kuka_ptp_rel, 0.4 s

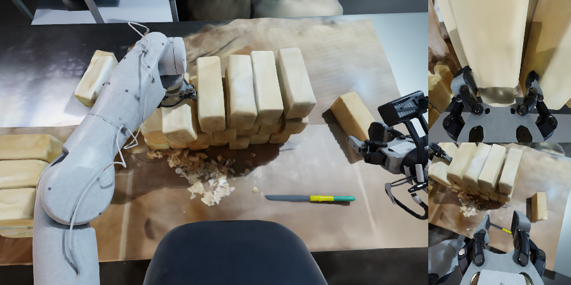R joints 135 -51 -103 -121 50 -9 44, 375 -328 444, 73 27 -63, 35 -94 1, 48. L joints -33 -88 37 -39 -46 29 -76, 599 100 271, 21 1 -98, 5 -100 0, 107. Camera 168 1 922, 39 -2 -92, -4 -100 0

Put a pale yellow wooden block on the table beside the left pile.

R: GRIP(47.6)
L: PTP_REL {A1 0.16, A2 -0.61, A3 0.49, A4 0.75, A5 0.08, A6 -0.22, A7 -0.43}
L: GRIP(120.2)
